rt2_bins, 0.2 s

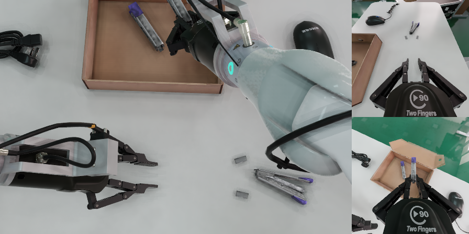R 648 -12 116, 58 27 -77, 41 -91 -1, 16. L 405 48 45, -1 -77 -64, -100 0 1, 32. Camera 299 -2 847, 25 1 -97, 0 -100 -1

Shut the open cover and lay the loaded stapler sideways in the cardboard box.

0 128 130 127 128 127 129 255 128 128 128 128 128 128 174
